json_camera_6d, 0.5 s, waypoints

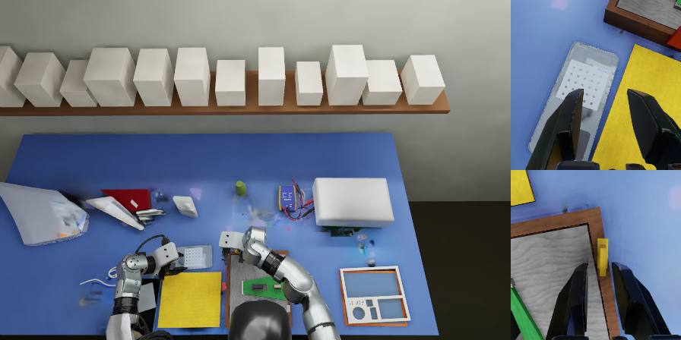R -38 264 1055, -24 45 86, 18 -85 50, 20. L -222 281 1003, 67 14 73, 37 79 -49, 37. Camera 1095, -1 -46 -89
{"right": {"position": [-0.038, 0.264, 1.055], "rotation": [-0.953, -0.277, -0.121, 0.183, -0.847, 0.500], "gripper": 0.020}, "left": {"position": [-0.222, 0.281, 1.003], "rotation": [0.645, -0.594, -0.481, 0.367, 0.793, -0.487], "gripper": 0.037}}

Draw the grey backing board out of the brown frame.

{"right": {"position": [-0.041, 0.263, 1.047], "rotation": [-0.957, -0.256, -0.133, 0.159, -0.852, 0.499], "gripper": 0.020}, "left": {"position": [-0.225, 0.270, 1.001], "rotation": [0.642, -0.583, -0.498, 0.383, 0.807, -0.450], "gripper": 0.036}}
